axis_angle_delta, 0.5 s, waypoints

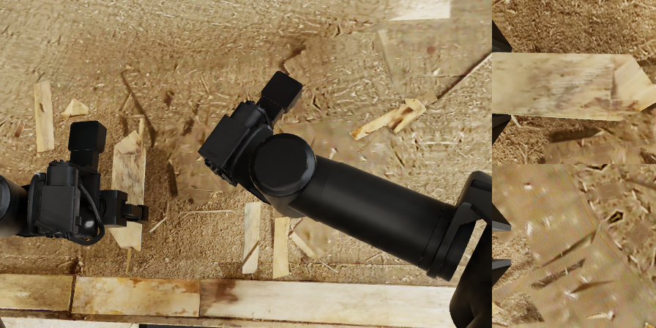R 315 -95 55, 0 1 -100, -55 -83 -1, 29. L 238 131 49, 1 -4 -100, 5 -100 4, 61. Camera 137 -194 853, 23 14 -96, 3 -99 -13

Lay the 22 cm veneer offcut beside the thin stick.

right position: 6.2 -13.1 0.0; rotation: -0.01 0.00 -1.00 19.6; gripper: 3.8
left position: -3.8 -5.6 -3.9; rotation: 0.84 0.27 -0.46 2.5; gripper: 4.9
